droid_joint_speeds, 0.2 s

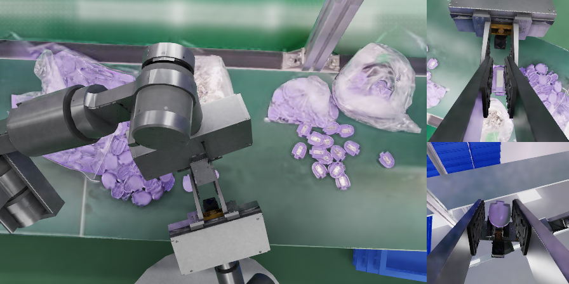R joints 111 -96 -162 -53 57 -72 137, 375 16 159, 78 26 57, -31 95 -1, 29. L joints -142 -106 152 -87 -62 114 69, 372 15 188, -26 -11 -96, -37 93 -1, 11. Camera 263 -8 1041, 19 1 -98, 5 -100 0

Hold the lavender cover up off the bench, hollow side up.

[0.00, 0.00, 0.00, 0.00, 0.00, 0.00, 0.00, 0.58, -0.10, -0.04, -0.05, 0.03, -0.09, 0.06, -0.01, 0.99]
